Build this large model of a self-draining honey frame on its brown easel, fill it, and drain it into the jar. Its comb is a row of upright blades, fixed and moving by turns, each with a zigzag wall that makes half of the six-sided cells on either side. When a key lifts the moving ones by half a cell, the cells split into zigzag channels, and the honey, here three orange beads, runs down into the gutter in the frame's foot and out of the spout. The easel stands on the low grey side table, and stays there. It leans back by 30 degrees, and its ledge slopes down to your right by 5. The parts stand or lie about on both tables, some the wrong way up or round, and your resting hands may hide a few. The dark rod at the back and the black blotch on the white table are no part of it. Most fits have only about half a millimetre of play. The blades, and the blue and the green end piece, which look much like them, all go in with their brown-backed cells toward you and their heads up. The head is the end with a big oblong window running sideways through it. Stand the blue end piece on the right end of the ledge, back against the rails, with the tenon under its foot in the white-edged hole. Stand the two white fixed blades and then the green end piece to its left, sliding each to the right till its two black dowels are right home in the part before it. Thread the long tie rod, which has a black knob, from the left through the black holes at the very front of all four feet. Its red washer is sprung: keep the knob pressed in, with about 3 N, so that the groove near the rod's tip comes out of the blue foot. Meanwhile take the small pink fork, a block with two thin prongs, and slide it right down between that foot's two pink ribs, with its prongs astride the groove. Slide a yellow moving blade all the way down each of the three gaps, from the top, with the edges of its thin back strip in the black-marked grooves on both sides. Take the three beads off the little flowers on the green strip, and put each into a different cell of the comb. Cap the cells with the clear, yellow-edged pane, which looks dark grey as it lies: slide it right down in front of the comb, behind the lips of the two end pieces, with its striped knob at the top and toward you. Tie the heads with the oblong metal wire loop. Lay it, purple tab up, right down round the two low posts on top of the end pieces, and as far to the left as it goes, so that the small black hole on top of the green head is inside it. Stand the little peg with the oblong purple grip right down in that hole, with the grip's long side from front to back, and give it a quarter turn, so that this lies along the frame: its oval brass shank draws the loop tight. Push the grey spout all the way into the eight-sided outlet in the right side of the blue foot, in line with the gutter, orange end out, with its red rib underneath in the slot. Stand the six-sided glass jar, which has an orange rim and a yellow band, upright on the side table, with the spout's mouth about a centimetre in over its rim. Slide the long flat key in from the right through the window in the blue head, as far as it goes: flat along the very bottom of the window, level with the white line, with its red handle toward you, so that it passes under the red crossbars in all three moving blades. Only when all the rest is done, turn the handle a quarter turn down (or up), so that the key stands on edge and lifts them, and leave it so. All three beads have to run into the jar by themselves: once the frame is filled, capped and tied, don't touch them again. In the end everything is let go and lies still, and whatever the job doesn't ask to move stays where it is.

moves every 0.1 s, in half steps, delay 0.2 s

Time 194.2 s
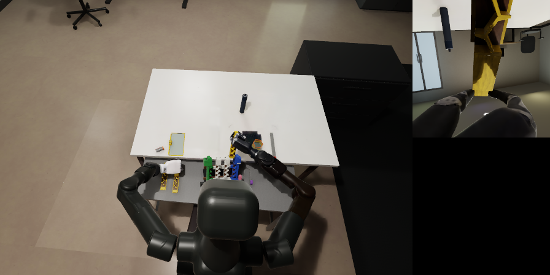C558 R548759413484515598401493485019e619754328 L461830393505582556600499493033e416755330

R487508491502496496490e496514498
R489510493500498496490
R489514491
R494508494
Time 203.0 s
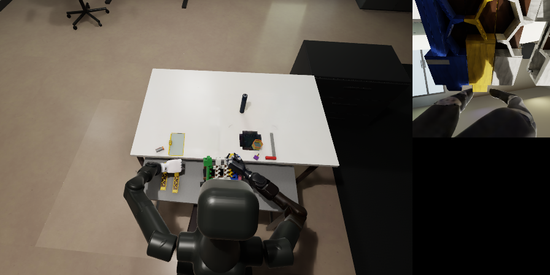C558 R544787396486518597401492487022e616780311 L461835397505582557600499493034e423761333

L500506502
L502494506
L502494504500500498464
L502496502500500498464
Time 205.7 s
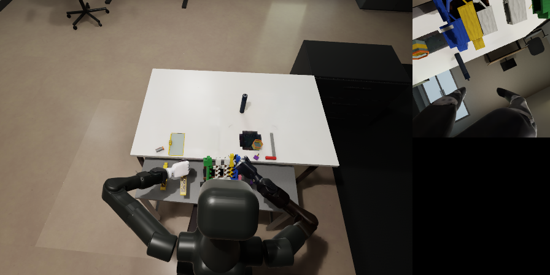C558 R553770382484535592410456502044e626779301 L476802383500568573600501498019e406740325

R517492481487504519500 L530442498518496501490e498504496
R519486479487506521500 L543434491518498499490
R513494485491504513500 L528458492512498499490
R511496485491502515500 L532454500514498499490
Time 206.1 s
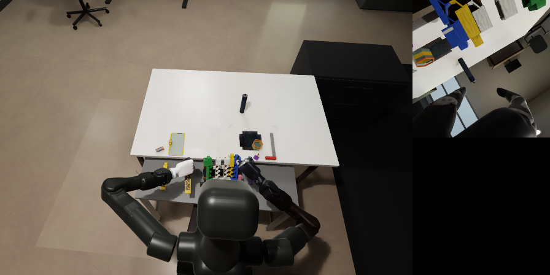C558 R556767379483540590416446508044e627779298 L482792382498561579600502501019e406739325

R517494481487504519500 L540444505518498499490
R521492479485506521500 L554432504522500499490e519512521
R513496483491504513500 L538452501514500499490e513516511
R513498483491504513500 L538456503514500497490
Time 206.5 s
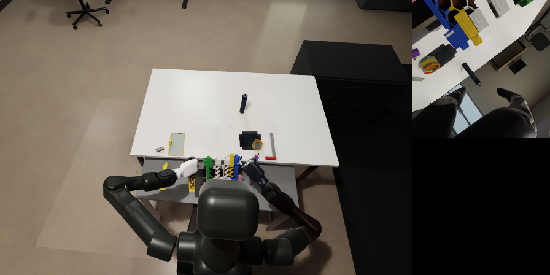C558 R559765376480544588423437514044e629780295 L488783382496552585600502503019e408739327

R517496481487504519500 L541454511516496499490
R521494479488506523500 L551440515520498499490
R515500485491504515500e492522474 L541452509516500499490
R513504483491502515500e488526471 L539456515516500499490
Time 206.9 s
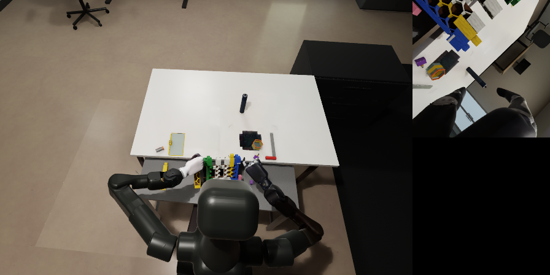C558 R562763373477547586432430520044e629781291 L496775384494544589600502505019e413740332

R512506477487502521500 L544452525518496501490e540510529
R514506473486504523500 L552442531522496501490e550508535
R511504483491504515500 L537460520514498497490
R511504481491504515500e486524473 L536464522514498499490
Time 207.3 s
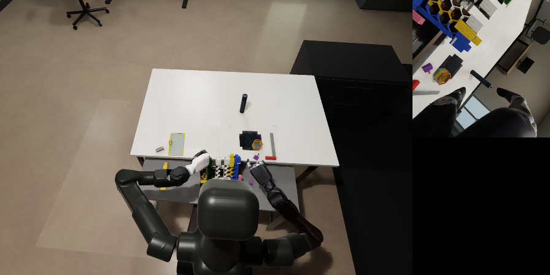C558 R565763369474549583441424526044e629784285 L503766388492534594600502508019e420740337

R517504479487504521500e482528465 L540458535518496501490
R514508473486504525500 L553450541522498501490
R507512480489502515500 L536462526514498499490
R509508481491502515500 L534468530514498499490
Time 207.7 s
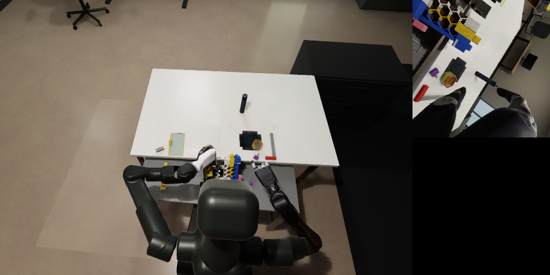C558 R569762366470550581451419532044e627787280 L511760394491525596600501509019e427741342

R516506477489504521500e477528461 L539464541518496501490
R520506473490504525500e471534454 L547460549520496501490
R507514480491502519500 L536472530512498499490
R507516480491502517500 L534476534512498499490
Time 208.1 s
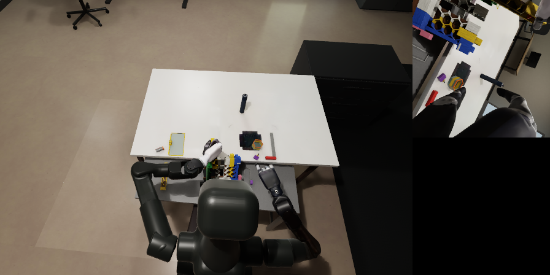C558 R573762362467550580462415538044e626790274 L518754401488515598599500512019e435740346

R514512475491504521500 L539474545516498499490
R522512470490506525500e473524450 L546470555518498499490
R513512479491502517500e469524464 L534478534510500499490
R514522473490504523500 L517500521506498500490
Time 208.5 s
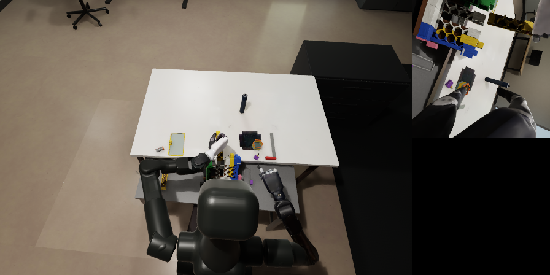C558 R576763358462550578474413543044e622793267 L524750410487507599599499513019e443740349

R524526462486506535500 L509520517506498500490
R535538454486508537500 L505524516506498500490
R537546455486508533500 L507522508
R528542468488506523500e463510432 L504510506504500500490e506524498
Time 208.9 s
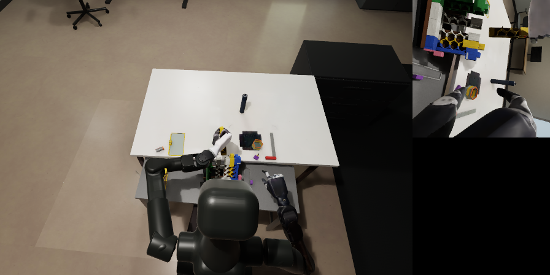C558 R580765352455546577492412547044e618796257 L527752413486503599599499514019e448741350

R520538475491504517500e464510448 L502502504e502522496
R513534479493504517500 L500502502
R513532481493504515500 L500502502
R511526483495502512500
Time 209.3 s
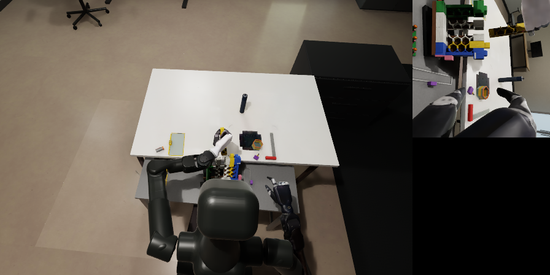C558 R585772347452544576504415552044e613797245 L528754414486502599599499514019e449745350

R511520487497502510500 L500498502
R509518489497502508500
R507516491497502508500
R505514492499502508500 L502500502
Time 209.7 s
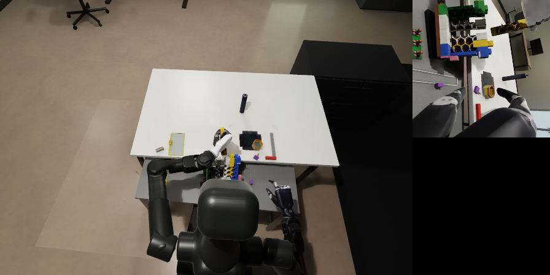C558 R587776344450542576510416554044e611796240 L528754414486501599599499514019e449745350

R505514492499502508500
R503512492496500506500
R502506494
Le500510498
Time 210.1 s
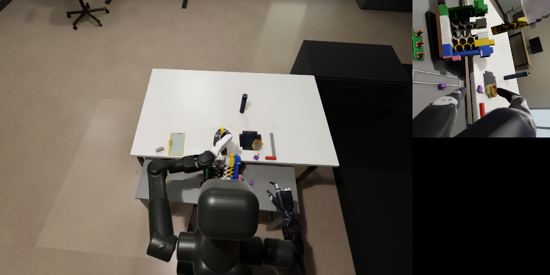C558 R588778343450541576514417554044e610796238 L528754414486501599599499514019e450746350

Le500510498
L498504500
hold
hold
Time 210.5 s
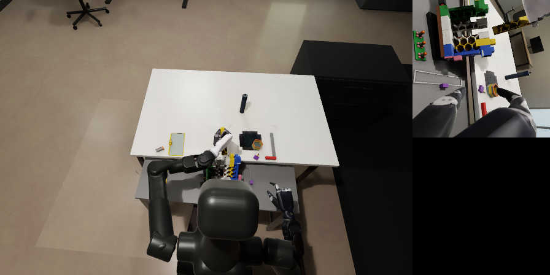C558 R588778343449541576514417555044e609796237 L528753415486501599599498514019e450746350

hold
hold
hold
hold
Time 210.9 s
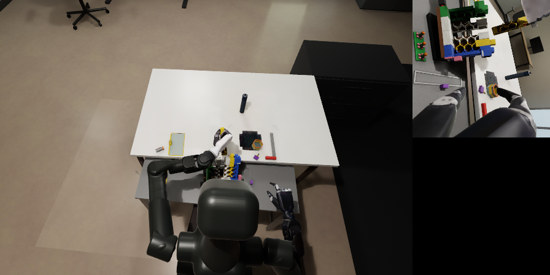C558 R588778343449541576515418555044e609796237 L528754414486501599599499514019e449747350

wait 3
L498504498
L496508494
L494512494
L494514494500498502490
L496510496
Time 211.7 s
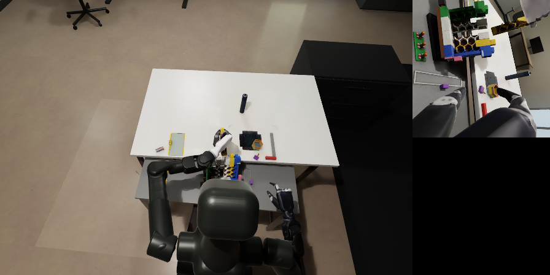C558 R588778343449541576515418555044e609796237 L528755414486501599599499514019e449747349

L498506498
hold
hold
hold
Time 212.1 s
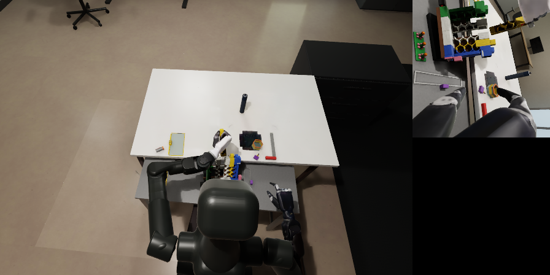C558 R588778343449541576515418555044e609796237 L527756414485501599599499515019e449748349

L498502498
L498504496
L500506494
L502506494
L500508494
L496508494
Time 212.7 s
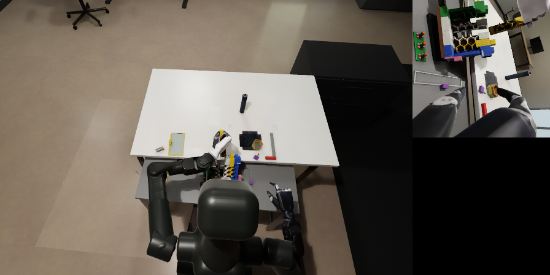C558 R588778343449541576515418555044e609796237 L527757413485501599599500515019e449749349

L492508495
L490506497
L494506498498500502490
L500508500498502504490
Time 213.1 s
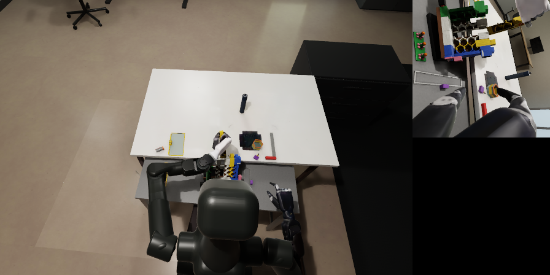C558 R588778343449541576515418555044e609796237 L527757412486500599599499514019e448749349

L504510500
L504512498498502504490
L506514498496502506490
L508516497497504508490
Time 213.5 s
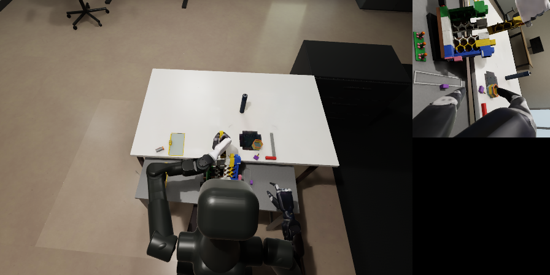C558 R588778343449541576515418555044e609796237 L527757411486500599599499514019e448749349

L508516497497504508490
L508520497497502508490
L508522497495502508490
L510524495495504510490
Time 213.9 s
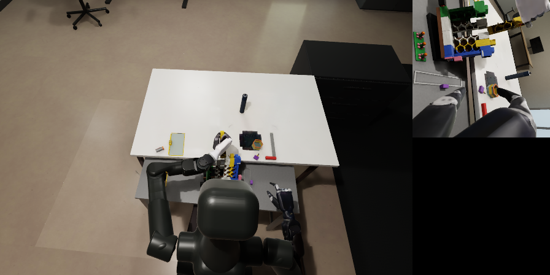C558 R588778343449541576515418555044e609796237 L528757411488499599599501512019e448748349

L500500500500500500490
L500500500500500500490
L500504500
L500504500
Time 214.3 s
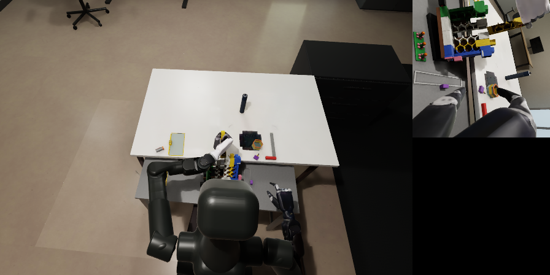C558 R588778343449541576515418555044e609796237 L529757411488499599599503512019e449748349

L500504500
L494506500498498498490
L490508501
L486510501496496496490
L484512501496496494490
L488512501496498496490
L496512500
L502514498496500504490
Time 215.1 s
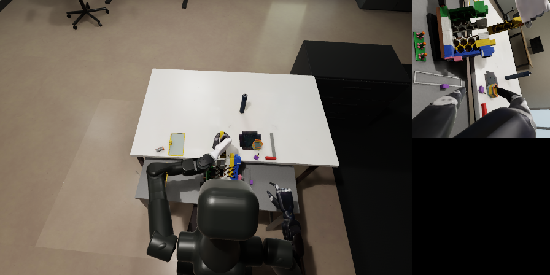C558 R588778343449541576515418555044e609796237 L527757412487500599599499513019e448749349

L506516498496502506490
L506518498497502508490
L508520495497504508490
L510522495495504508490
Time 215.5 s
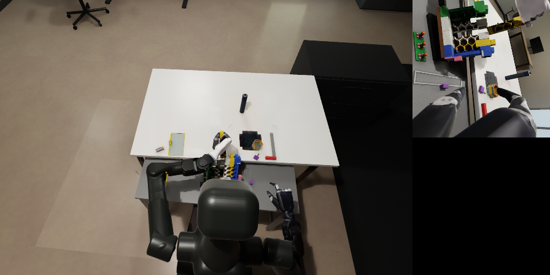C558 R588778343449541576515418555045e609796237 L528757411487500599599501513019e448749349

L510524495495504508490
L512528493495504510490
L512530493495504510490
L500500500500500500490
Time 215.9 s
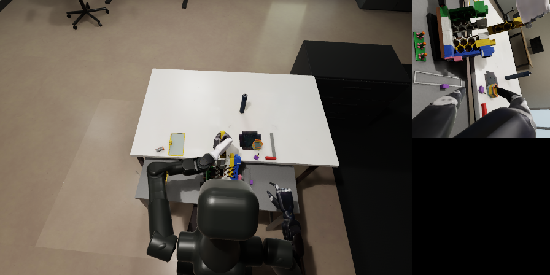C558 R588778343449541576515418555045e609796237 L529757411488499599599503512019e449748349

L500500500
L500504500
L500504500
L504498502
L506492506
L509486509
L511484509
